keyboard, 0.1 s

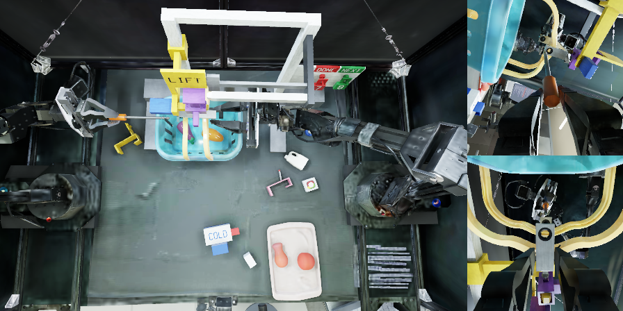R -16 669 190, -100 1 2, -2 1 -100, 20. L -282 695 193, 100 -1 -1, -1 -92 39, 16. Camera 899, 3 99 14, 100 -3 0

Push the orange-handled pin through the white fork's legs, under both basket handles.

R> x20 L> x16
